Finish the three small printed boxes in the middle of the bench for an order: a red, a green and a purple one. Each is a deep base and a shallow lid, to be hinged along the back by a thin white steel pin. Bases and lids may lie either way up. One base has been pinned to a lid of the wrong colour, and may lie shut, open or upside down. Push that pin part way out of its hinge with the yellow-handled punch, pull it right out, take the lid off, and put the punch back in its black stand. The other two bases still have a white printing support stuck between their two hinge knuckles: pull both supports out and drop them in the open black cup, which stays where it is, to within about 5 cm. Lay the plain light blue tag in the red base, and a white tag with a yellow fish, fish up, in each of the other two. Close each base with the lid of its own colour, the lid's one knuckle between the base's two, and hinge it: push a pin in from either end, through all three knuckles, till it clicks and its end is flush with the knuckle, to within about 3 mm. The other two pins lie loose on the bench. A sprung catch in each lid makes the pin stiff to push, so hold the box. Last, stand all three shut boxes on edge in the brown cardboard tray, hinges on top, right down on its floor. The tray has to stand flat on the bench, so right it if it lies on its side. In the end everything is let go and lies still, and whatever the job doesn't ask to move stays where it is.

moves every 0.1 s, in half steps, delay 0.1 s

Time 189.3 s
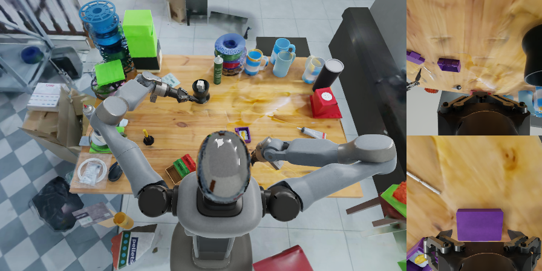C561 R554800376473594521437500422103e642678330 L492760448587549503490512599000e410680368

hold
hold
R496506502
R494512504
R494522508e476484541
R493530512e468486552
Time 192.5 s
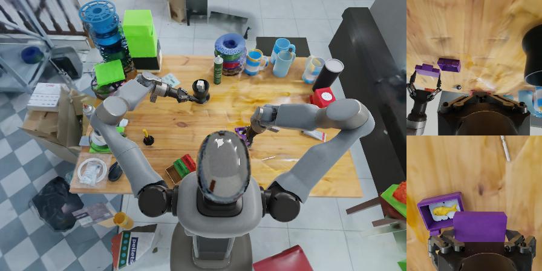C561 R549793402472596501493499400094e617658353 L492760448587549503490512599000e410680368

R505508556502480498490
R503506522500492498490
R500502510
hold
hold
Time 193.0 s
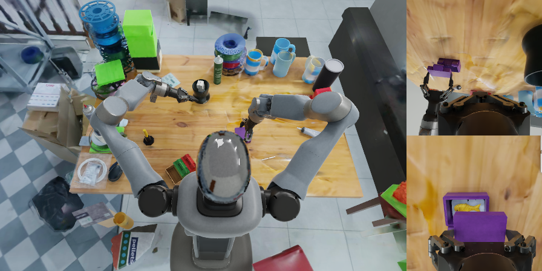C561 R549794412475597498507500400094e609659361 L492760448587549503490512599000e410680368

hold
R511506521512498497490
R522512543524496495490
R522510535520496495490
R515508519514496495490
R506510510508498498490
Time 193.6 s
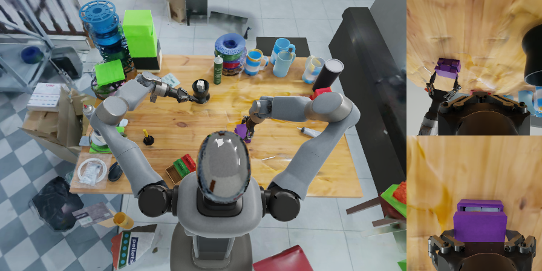C561 R552796419478597510510513401094e609659360 L492760448587549503490512599000e410680368

R504514500
R504514498
R504512498
R506510496
R508510492
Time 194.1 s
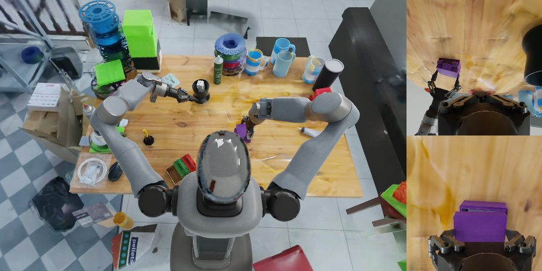C561 R552797420477597512511515402094e609660361 L492760448587549503490512599000e410680368

R508512492490500496490
R508514492480500497490
R504512498480502499490
R502508508484502499490
R500504506492500498490
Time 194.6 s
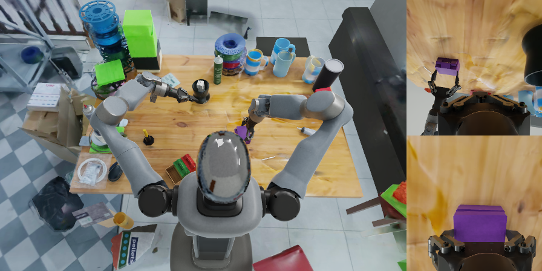C561 R553800418479598500510502401094e606662364 L492760448587549503490512599000e410680368

R500500508
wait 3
R500504500
R500508500
R500508500
R500506502
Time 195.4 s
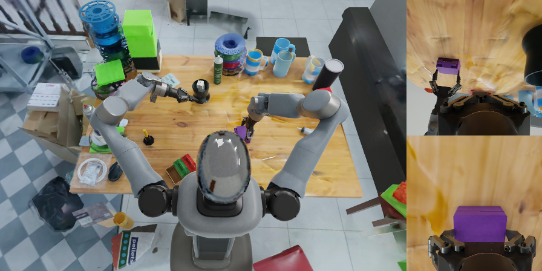C561 R553800418480598498510500401094e604663366 L492760448587549503490512599000e410680368

R504506500
R506506500
R506510500500500506490
R504516498499500514490
R506514498498502508490
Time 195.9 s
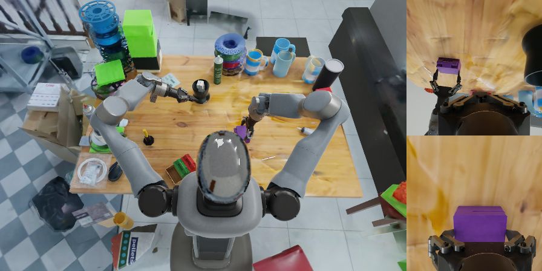C561 R553801419476597498511501401094e605664366 L492760448587549503490512599000e410680368

R506512498
R506512496
R508512496
R508512496
R506512496
R508512496
R508512496
R506506498
R506502498
R502490500
R500478502500500500490
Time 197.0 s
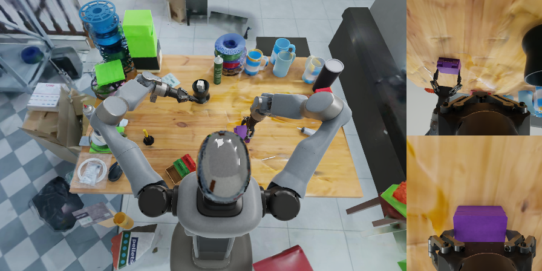C561 R553801419474596498510501400094e607665365 L492760448587549503490512599000e410680368

R492474508
R487480513
R485488517
R487494517
R494498508
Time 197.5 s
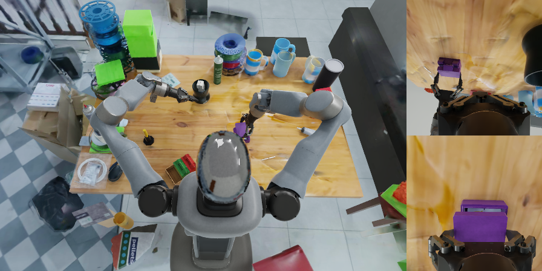C561 R550796422473596498510501401094e606663365 L492760448587549503490512599000e410680368

hold
hold
hold
R508496494510502496490
R513492489522502493490
R511494479520498495490
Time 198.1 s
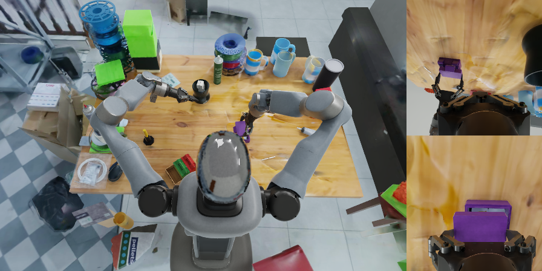C561 R551795423475597504509507401094e606662364 L492760448587549503490512599000e410680368

R507498478512498497490
R503506486
R502512492
R502514496
R502512498
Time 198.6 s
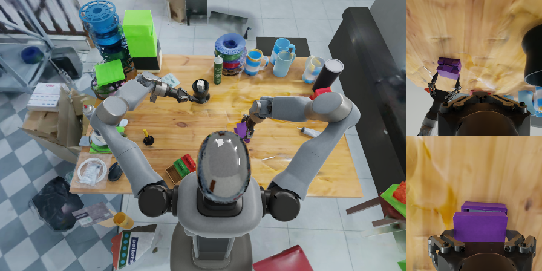C561 R552796420477597512509514401094e609659361 L492760448587549503490512599000e410680368

R502508496
R502504494
R502506494492500498490
R502508496482502499490
R500506504482502499490
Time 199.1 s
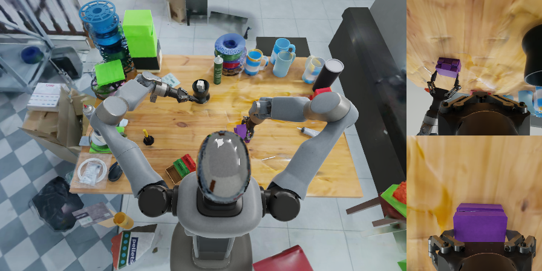C561 R552798418478597505509507401094e608661362 L492760448587549503490512599000e410680368

R500506508484500499490
R500504506492500498490
R500502508
hold
hold
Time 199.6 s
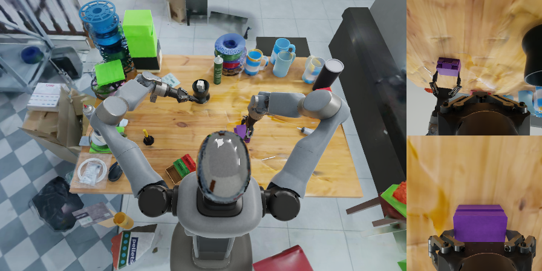C561 R552799419479598498509500400094e604662366 L492760448587549503490512599000e410680368

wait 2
R500502500
R500506500
R500508500
R500506500
R502502500
R506502500
R504506500500500508490
R502510500499500514490
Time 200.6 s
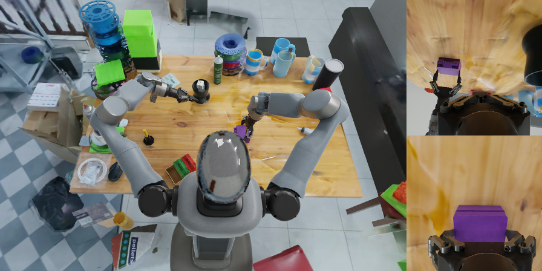C561 R552800419477597499509501400094e605663366 L492760448587549503490512599000e410680368

R504508500498500510490
R504504500
R504504498
R504504498
R504502498
R504502498
R504504498
R504504498
R504502498500500498514 L516510493500502502540
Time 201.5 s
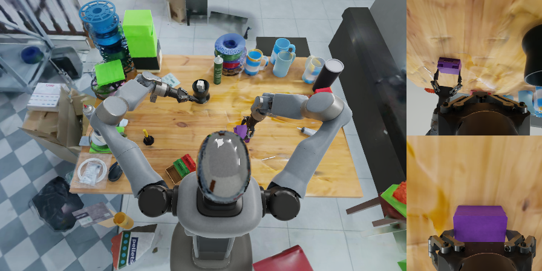C561 R552801420472596498509501400094e608665365 L492760448587549503490512599000e411679368

R504502498500500498511 L529518485500502506540
R504498498500500498509 L566538465503504512540
R504494498 L592550449503504518540
R510476496 L613560432501506520540
R516462491 L615562430501506522540
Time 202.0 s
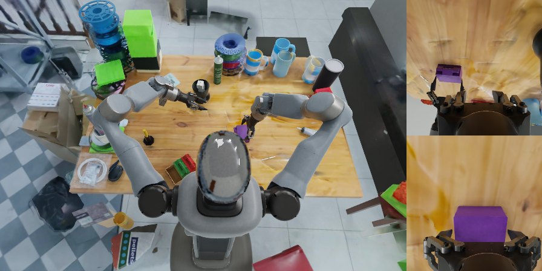C561 R553800420472596498508501400103e608664364 L505769443582558504489508599059e416676370

R529458473502498490460 L609564429501506522536
R538462452501496482460 L603560433503506520523
R544478424501492474460 L603562435503504520511
R553494405502490466460 L611562432503504522500
R558512383504486460460 L603556437501506520500
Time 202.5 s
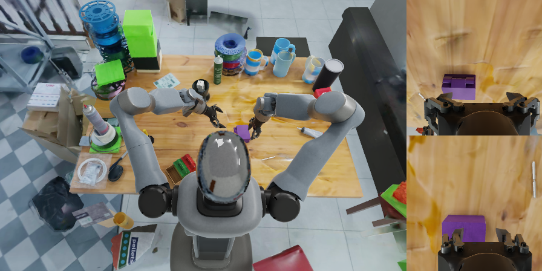C561 R563792410488599500511501401055e608654357 L532785429568573505490502599103e432671376

R562522375506484456471 L589552442501506518500
R556534379502484462487 L556536465501502512500e531528517
R547538396502484468500e437484525 L537520474500502506500e501534512
R533530430501490478500e435490529 L514508493
R520520449497494486500 L506502494
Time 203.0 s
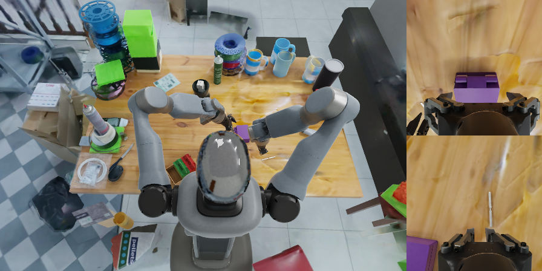C561 R577799385520598507523502403021e599646357 L548794420560580505492500600103e444674380

R511510479500498494500 L502502496e488514503
R503504488e486498505 L502502496e488514503
R502500496e488496503 L502500496
hold
hold
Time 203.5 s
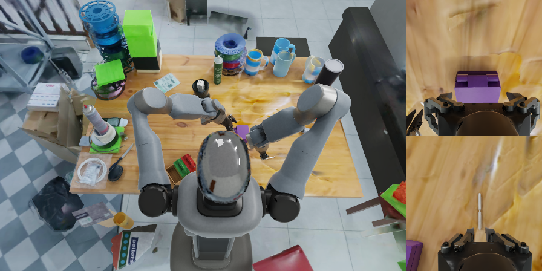C561 R578801381524597507525501403021e593645360 L549794420560580505492500600103e443676381

hold
hold
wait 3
R502516500
R504530500
R508532500e475518525
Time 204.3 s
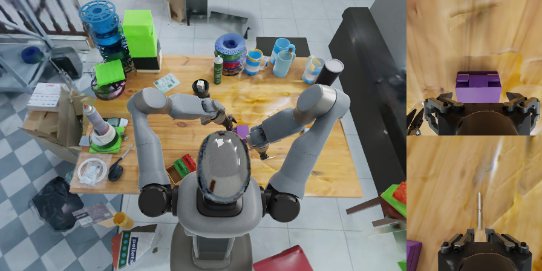C561 R578802381524597507525501403021e593646360 L549794419560580505493500600103e443676381

R508526504e471512521
R506518504
R504512502
R502506502
R502504502
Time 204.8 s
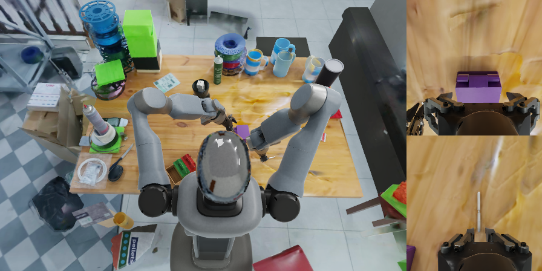C561 R579807381524597507525500403021e590649364 L549794419560580505492500600103e443677381

R502504502
R502504502
R502504502
R502504502
R502504502
R502504502
R502504502 L504506500
R502504502 L506512500
R502504502 L516526499
R502504502 L522532503e503548512
R502504502e486500505 L524534501e499556512
R502504502e486500505 L522530505
R502504502 L516522505
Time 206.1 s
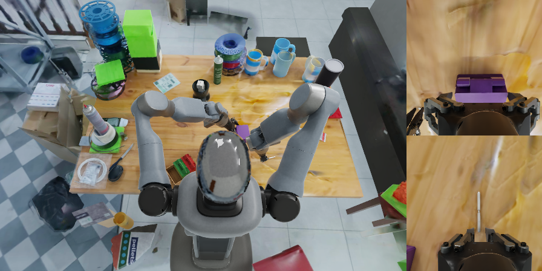C561 R580807381525597507525500403021e589649364 L553801419560580504493500600103e444684383

R502504502 L512514503
R502504502500500498480 L506506504500500500460e492522502
R502504502500500498480 L504502504500500500460e488520501
R500500504500500500489 L502500504500498498460
L500500502500500500460
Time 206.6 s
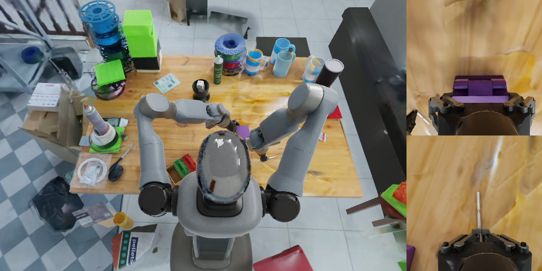C561 R580807381525597506525500403005e588649365 L555803419560580504493500600094e444689384

L500500500500500500460
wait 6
R500490500 L500490500
R500480500 L500480500
R494466508500506506497 L496468504496494500490
R491458514498512510497 L492462506492490500490e472498493
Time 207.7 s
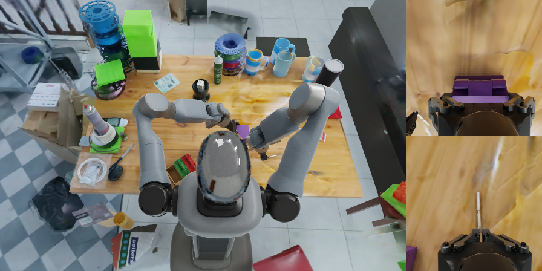C561 R579804382524597506524500403005e589647362 L555801419559580505491501600094e443688383

R480454539495526520497 L483464513486474501490e460508492
R469456560493536528497 L475470515478460499490
R462452586494546536497 L467476514472454499490
R455448594490550543497 L463476520470450499490
R457444604492554544497 L459476524468444500490
